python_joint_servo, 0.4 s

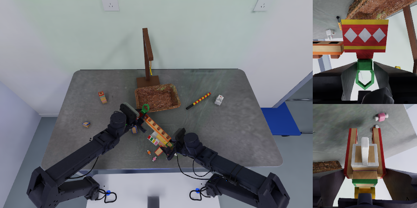R joints 39 61 23 3 -16 5, 211 -67 118, 42 75 -52, -74 61 29, 63. L joints -37 71 47 8 2 15, 338 45 239, 74 -60 -31, 67 71 22, 26. Camera -92 -8 955, 56 -2 -83, -3 -100 1
right.servo_j([0.680, 1.072, 0.396, 0.054, -0.272, 0.090])
right.gripper.move(0.063)
left.servo_j([-0.653, 1.245, 0.828, 0.143, 0.035, 0.260])
left.gripper.move(0.026)

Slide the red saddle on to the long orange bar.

right.gripper.move(0.022)
left.servo_j([-0.650, 1.241, 0.829, 0.166, 0.047, 0.261])
left.gripper.move(0.001)
